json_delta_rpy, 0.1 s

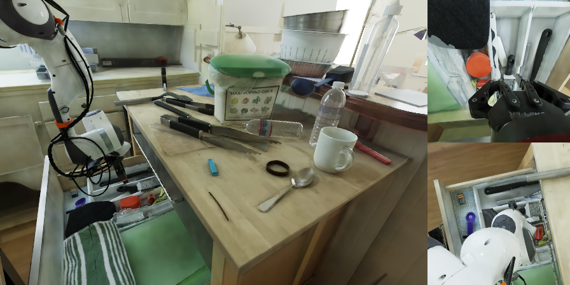R 497 169 -310, 21 0 -98, 31 95 6, 38. Camera 197 -636 312, 66 59 -48, 68 -73 4

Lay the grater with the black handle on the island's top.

{"arm": {"position": {"x": 0.7, "y": 0.5, "z": -2.4}, "grip": 0.43}}
